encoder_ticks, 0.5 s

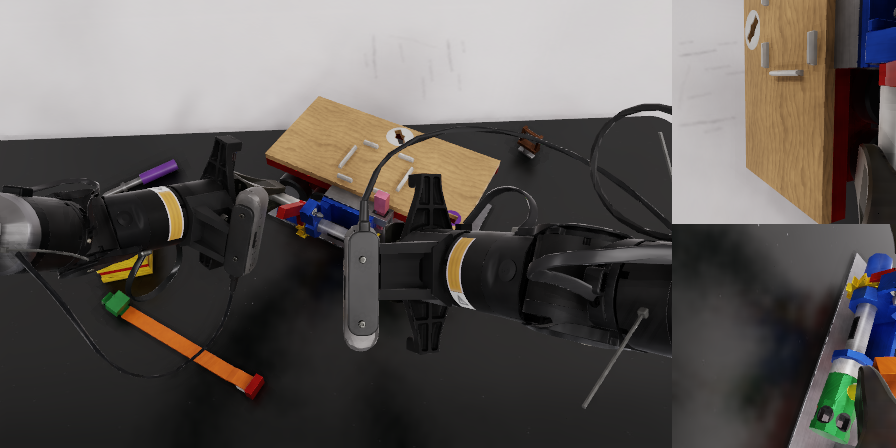R joints 46 89 -50 -41 6 -13, 313 -9 142, 58 47 -67, 77 -3 64, 13. L joints -12 110 -53 63 -36 46, 433 104 98, 60 -65 -47, -42 25 -87, 11. Camera 14 19 567, 62 2 -78, -1 -100 -3
2570,3058,1480,1581,2113,1905,13,1913,3300,1442,2769,1637,2566,11

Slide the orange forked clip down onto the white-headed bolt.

2492,3091,1461,1436,1914,2248,0,1907,3301,1444,2773,1626,2567,0
